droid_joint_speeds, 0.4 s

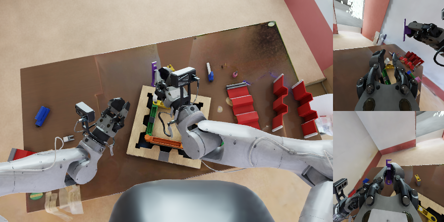R joints -7 -57 -11 -109 20 36 -34, 512 53 322, 84 55 -3, 49 -78 -39, 9. L joints 8 -31 41 -110 -5 3 62, 437 166 232, 84 -53 9, -51 -75 42, 19. Camera 190 16 1005, 28 1 -96, 4 -100 0

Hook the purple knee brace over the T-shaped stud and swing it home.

[0.14, 0.12, -0.15, -0.03, -0.10, -0.15, 0.24, 1.00, -0.17, 0.35, 0.17, -0.03, 0.14, -0.14, -0.31, 0.84]
